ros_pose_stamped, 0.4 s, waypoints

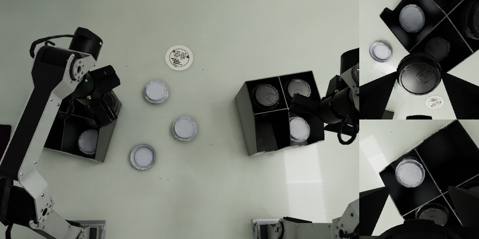R 300 -349 202, -1 0 -100, 40 91 0, 87. L 354 200 198, 1 0 -100, 85 53 0, 81. Camera 151 -2 856, 23 -1 -97, -2 -100 1
right_pose: {position: {x: 0.3002, y: -0.3494, z: 0.2019}, orientation: {x: -0.206, y: -0.978, z: 0.000, w: 0.005}}
right_gripper: {position: 0.0874}
left_pose: {position: {x: 0.3535, y: 0.1999, z: 0.1983}, orientation: {x: 0.487, y: 0.873, z: 0.000, w: 0.003}}
left_gripper: {position: 0.0814}

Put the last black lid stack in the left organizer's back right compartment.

right_pose: {position: {x: 0.2742, y: -0.3490, z: 0.2019}, orientation: {x: -0.191, y: -0.982, z: 0.000, w: 0.003}}
right_gripper: {position: 0.0878}
left_pose: {position: {x: 0.3803, y: 0.2495, z: 0.1943}, orientation: {x: 0.497, y: 0.868, z: -0.002, w: -0.002}}
left_gripper: {position: 0.0710}
